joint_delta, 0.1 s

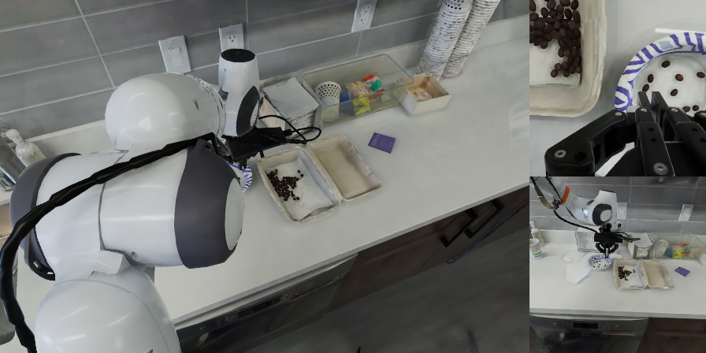R joints 0 25 -12 -106 9 129 -37, 621 -122 253, -2 3 -100, -33 95 3, 9. Camera 23 -131 998, 59 -5 -80, -9 -100 0

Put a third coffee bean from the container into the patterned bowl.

R527498504471487539536491
